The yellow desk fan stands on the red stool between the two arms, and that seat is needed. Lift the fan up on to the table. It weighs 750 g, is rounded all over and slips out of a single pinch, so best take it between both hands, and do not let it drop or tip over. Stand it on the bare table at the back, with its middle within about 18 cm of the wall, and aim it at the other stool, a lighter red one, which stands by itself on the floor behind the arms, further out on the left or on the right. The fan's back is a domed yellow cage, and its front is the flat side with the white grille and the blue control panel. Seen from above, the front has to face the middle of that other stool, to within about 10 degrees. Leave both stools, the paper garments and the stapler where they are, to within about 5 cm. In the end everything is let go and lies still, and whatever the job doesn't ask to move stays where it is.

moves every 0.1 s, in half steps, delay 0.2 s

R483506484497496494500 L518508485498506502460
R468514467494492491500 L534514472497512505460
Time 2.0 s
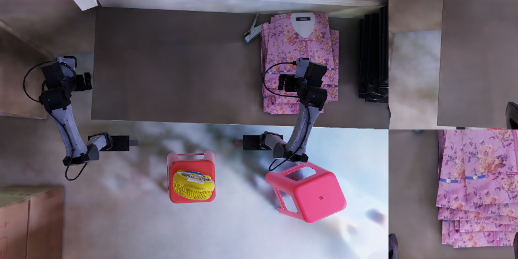C587 R611797313500590544600501499098 L388793313498587549600501501098

R449522449492486487500 L554524455495520507460
R444524438492486487500 L561522448497522509460
R452522441492488487500 L555522451497518507460
R454528440490490489500 L551526453497518505469
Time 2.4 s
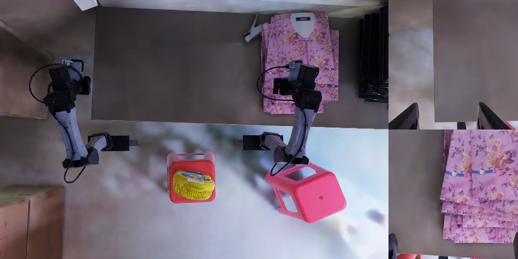C587 R603800308500591541600496509098 L396797308502588547600503491030

R454534442490488489500 L551532453495518505484
R450538439491486491500 L557538450494520503500
R466528453493492493500 L541524463496512503500
R468528452493494495500 L537524466498510500500
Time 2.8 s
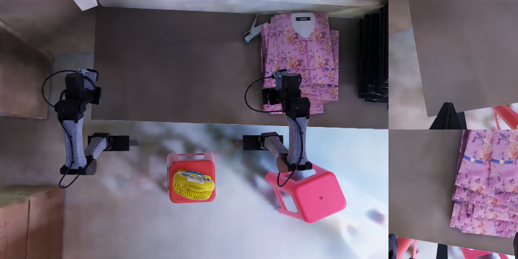C587 R593805299499593537597492521098 L407802300507590543597504476000

R464532451493492495500 L541528463498512500500
R452540443491486497500 L553540453496518501500
R466528455493492497500 L539526465498514500500
R471528456494492499500 L537526468500512498500
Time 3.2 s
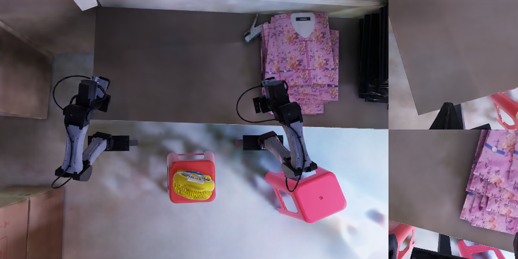C587 R585810292497594534595491532098 L415807293511591540593504465000

R466534453493490497500 L539530467498512498500
R456542442491484497500 L552540455498518498500
R469530456496490499500 L537528466498512498500
R469528460496492499500 L535526468499510496500
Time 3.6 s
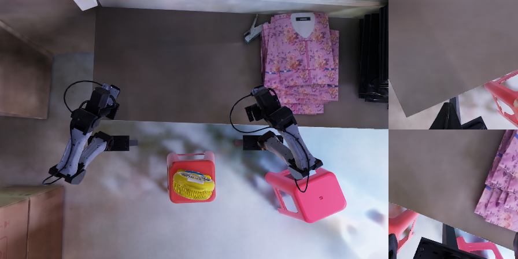C587 R577815283494595529590492543098 L423813287517592536588502453000

R465530457496490501500 L539528465499512494500
R453538449496484499500 L552538455499520494500
R465530461498490500500 L537528466499512496500
R466526463500492500500 L537526468499510496500
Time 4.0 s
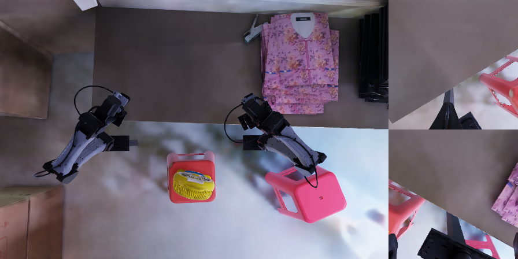C587 R570821275492597525584493553098 L431818279523592531582500442000

R461528460500490500500 L541528465501512494500
R453534449500484500500 L549538454501518494500
R466528463500490500500 L537528468501512494500
R466526463500492500500 L538524470501510494500
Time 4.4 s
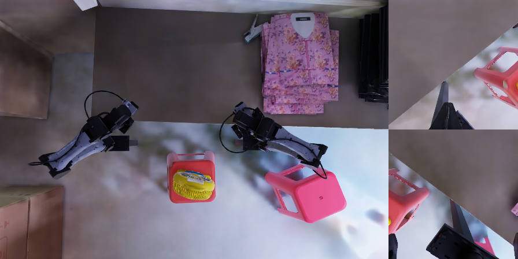C587 R563825267489597522577495563098 L438824271528592526573497432000

R463528457502490500500 L541526465501512492500
R455534444502482500500 L549536450501518492500
R467528461502490500500 L537528464501512494500
R467526461504492501500 L537524466503510491500
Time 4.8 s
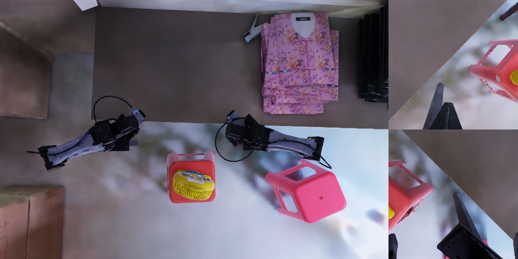C587 R557830258488597519570495572098 L444830264533592521564495424000

R466528455507490503500 L541526463503512491500
R462536439506484501500 L547538450501518492500
R473528458506490501500 L537528464501510494500
R475528457507492505500 L539528463503510491500
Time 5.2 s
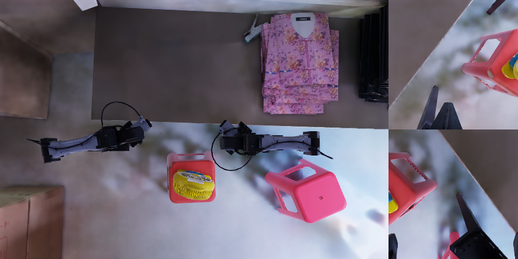C587 R551835249486597518561495579098 L450834255538591516555492417000

R476530451507490507500 L540530459503512491500
R476538437509484505500 L542542447503518493500
R479530457507492505500 L534528462503510491500
R483532456507494507500 L534530462505510491500
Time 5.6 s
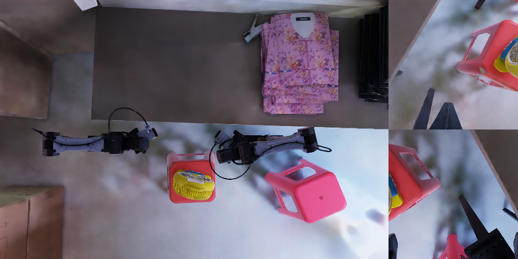C587 R547840239483597518553494585098 L455841247540591512545491411000

R486534452510492511500 L536534458504512489500
R488544437510486511500 L536546446505518491500
R489534455509492509500 L530534461505512493500
R491534459508494513500 L530534461504512489500
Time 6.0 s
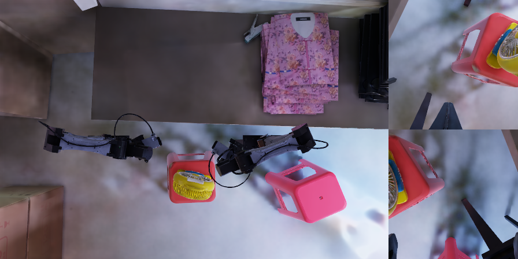C587 R546846229479596518544493589098 L459848238542590508535491407000

R494536452509492517500 L532538456506514489500
R503546441509486517500 L530552447507518491500
R499536458508492515500 L526538461507512491500
R500536462507494519500 L526536461506512487500
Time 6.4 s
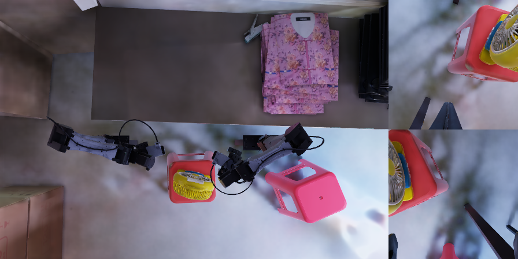C587 R546853220473595518536493593098 L462856230544590505525493403000

R501540457505492521500 L526538457506514485500
R510552448508488523500 L522554448508518487500
R504540463505492519500 L520542462506512489500
R503540465504494524500 L522538460506512485500
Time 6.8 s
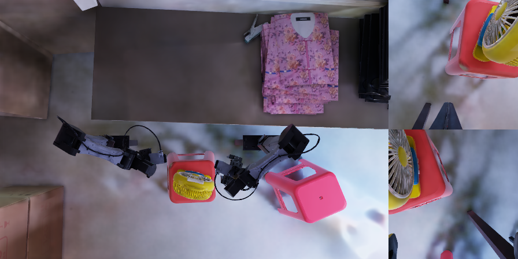C587 R549861211465592517528493596098 L464864223546589502514495401000

R506544463502494528500 L523540456505514483500
R515558457503490530500 L518556447508518485500
R509542468502494524500 L514542463508514487500
R502542473498496527500 L516538461505512483500
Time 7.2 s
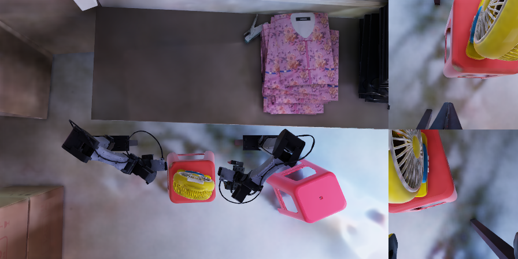C587 R552869204457589515520493598098 L464873215549587500504498400000

R500548472497494531500 L519538454505514479500
R512566472501490532500 L512556447507520481500
R507548481500494526500 L510544464505514483500
R497546482495496529500 L514538461503514479500
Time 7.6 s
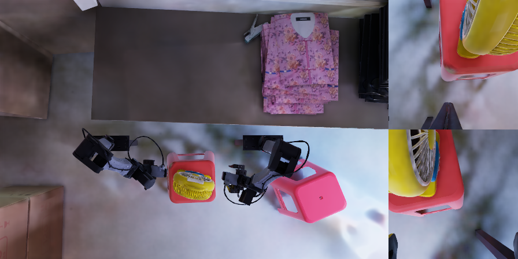C587 R556879200448584513514494599098 L464882208552586498494501400000

R492550487493498533500 L517538453500514476500
R499570496499494535500 L510554446502518477500
R499550496498496529500 L508538460501514482500
R489544496493498530500 L515532457497512478500
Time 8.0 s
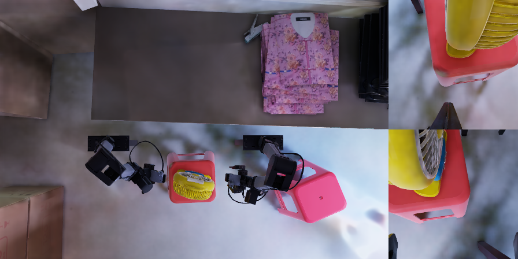C587 R558891199439579511509493599098 L463892201556583495485504401000

R481544497491498532500 L522534448494512475500
R483562511497496531500 L515554441496516474500
R487544510498498527500 L513538455497512478500
R480538503494498527500 L519532454492512475500
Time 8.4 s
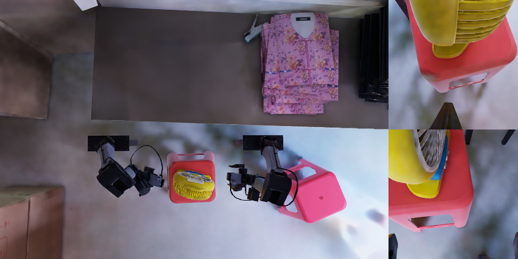C587 R558902200432573509507493600098 L462902195559580490477505403000

R473540498491496530500 L526534449487510472500
R473558508495496533500 L521554444489514471500
R477540506498496527500 L514540459492510477500
R474532500497498529500 L520530462490510475500
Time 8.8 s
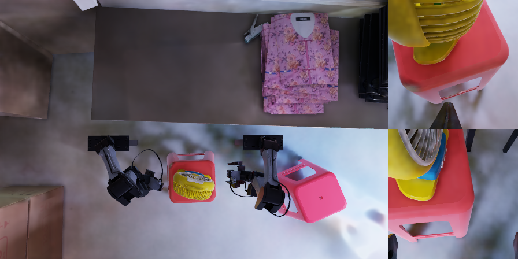C587 R557912202426566507505495600098 L463911188565574483471503404000

R471524495493498530500 L527524465488508476500
R470532505496498527500 L525534468490508475500
R474526514502498524500 L517532479493506481500
R477512510501500522500 L514518484495506483500
